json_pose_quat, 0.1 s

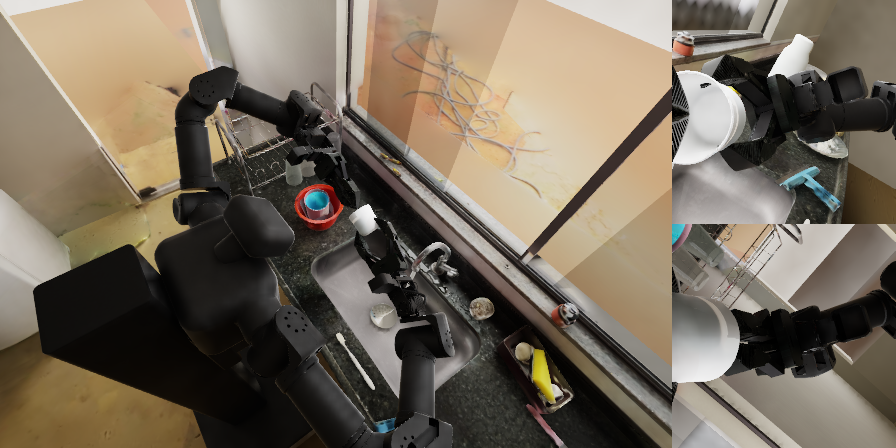R 368 -52 425, 17 98 14, 72 -22 65, 56. L 371 6 446, 1 -94 -34, -50 29 -82, 0. Camera -12 -460 1181, 33 49 -81, 83 -56 0
{"right": {"position": [0.368, -0.052, 0.425], "rotation": [0.252, -0.320, -0.571, -0.713], "gripper": 0.056}, "left": {"position": [0.371, 0.006, 0.446], "rotation": [0.145, 0.212, -0.789, 0.558], "gripper": 0.000}}

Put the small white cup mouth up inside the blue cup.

{"right": {"position": [0.367, -0.052, 0.425], "rotation": [0.251, -0.320, -0.571, -0.713], "gripper": 0.016}, "left": {"position": [0.369, -0.005, 0.440], "rotation": [0.147, 0.211, -0.791, 0.555]}}
